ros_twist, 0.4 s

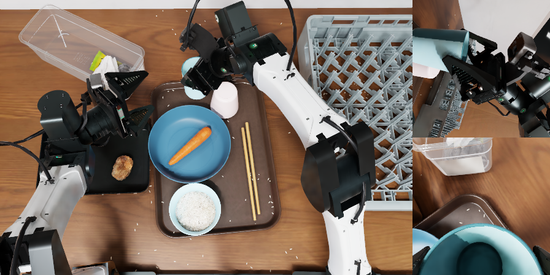R 476 65 147, 24 62 -74, 85 -50 -14, 74. L 386 164 213, 64 -75 -18, 28 1 96, 96. Camera 49 30 889, 33 1 -94, 0 -100 -1

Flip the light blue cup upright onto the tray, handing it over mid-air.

right_twist: {linear: {x: 0.001, y: 0.031, z: -0.069}, angular: {x: -0.09, y: -0.06, z: 0.10}}
right_gripper: {position: 0.032}
left_twist: {linear: {x: -0.002, y: 0.003, z: 0.001}, angular: {x: 0.00, y: 0.00, z: 0.00}}
left_gripper: {position: 0.097}
